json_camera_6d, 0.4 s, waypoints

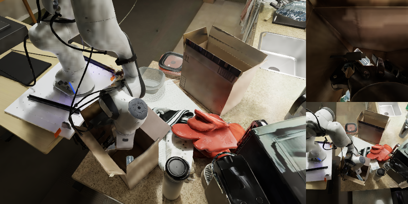R -191 176 889, -43 45 78, 56 -55 63, 68. Camera 845, 0 -64 -77
{"arm": {"position": [-0.191, 0.176, 0.889], "rotation": [-0.709, -0.705, 0.015, 0.557, -0.547, 0.625], "gripper": 0.068}}

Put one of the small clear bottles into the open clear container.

{"arm": {"position": [-0.189, 0.196, 0.901], "rotation": [-0.716, -0.699, 0.012, 0.538, -0.539, 0.648], "gripper": 0.068}}
